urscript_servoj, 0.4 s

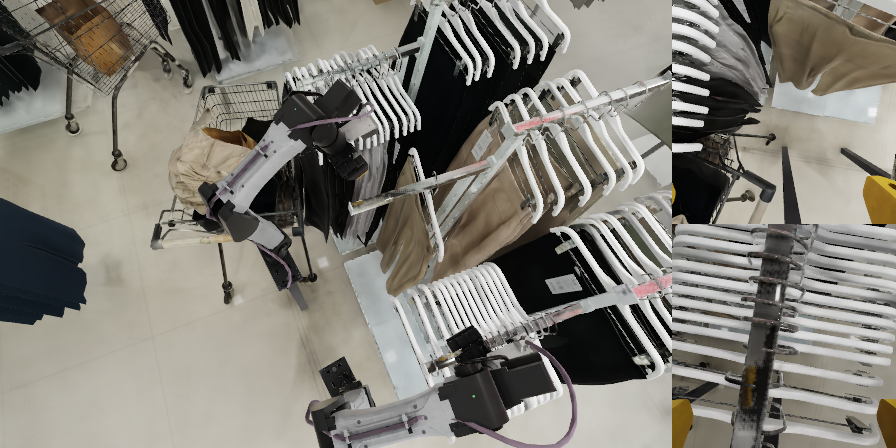R joints -12 77 97 -85 -5 -12, 268 -271 1354, 45 0 -89, 2 -100 1, 94. L joints 13 77 97 -85 6 10, 270 277 1350, 44 1 -90, 3 -100 1, 94. Camera 11 -132 2122, 17 32 -93, 88 -48 0
servoj([-0.2097, 1.3354, 1.6984, -1.4795, -0.0914, -0.2075]) # right
rq_move(0) # right
servoj([0.2307, 1.3376, 1.6953, -1.4779, 0.1018, 0.1810]) # left
rq_move(0) # left

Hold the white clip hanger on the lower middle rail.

servoj([-0.1601, 1.3496, 1.6946, -1.4568, -0.1100, -0.2384]) # right
rq_move(18) # right
servoj([0.1244, 1.2764, 1.6446, -1.4556, 0.0565, 0.2330]) # left
rq_move(38) # left
